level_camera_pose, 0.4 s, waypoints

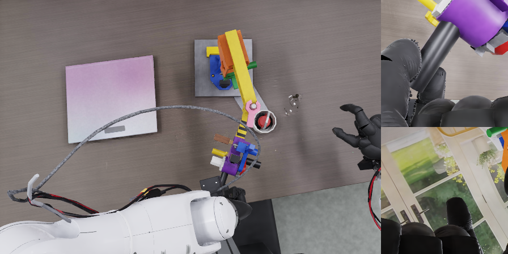R 369 976 98, -94 18 29, -25 24 -94, 41, tips 3 -115 199, 8 -171 195, -2 -123 118, 10 -123 107, 23 -120 99. L 64 955 -69, -33 80 51, 82 51 -27, 14, tips -16 129 193, -17 152 191, -27 122 117, -12 121 111, 6 120 104. Camera 1167, 0 100 8, 100 0 0
R592744275406518529475524406041t500500500i500500500m500500500r500500500l500500500 L516739233467580551582551473014t500500500i500500500m500500500r500500500l500500500

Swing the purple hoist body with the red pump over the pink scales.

R592744274406518529475524406043 L518739233466580550583551476000
